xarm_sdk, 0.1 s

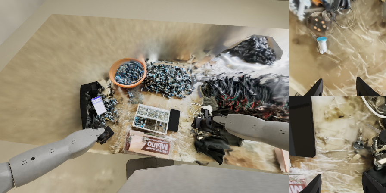R 329 -315 135, 16 13 -98, -34 -92 -18, 50. L 346 294 71, 17 6 -98, 60 -79 6, 40. Base. Head -6 62. Camera 166 52 931, 47 -5 -88, -11 -99 0
right.set_servo_cartesian([329.0, -314.6, 134.6, -169.9, -5.7, -21.4])
right.set_gripper_position(472)
left.set_servo_cartesian([346.2, 294.3, 70.6, 176.6, -9.7, 37.8])
left.set_gripper_position(381)
base.move(0.0, 0.0, 0.0)
head.move(-5.9, 62.0)

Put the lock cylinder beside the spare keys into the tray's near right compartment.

right.set_servo_cartesian([329.1, -314.8, 134.4, -169.9, -5.7, -21.4])
right.set_gripper_position(480)
left.set_servo_cartesian([356.6, 310.6, 70.8, 176.1, -10.5, 40.5])
left.set_gripper_position(386)
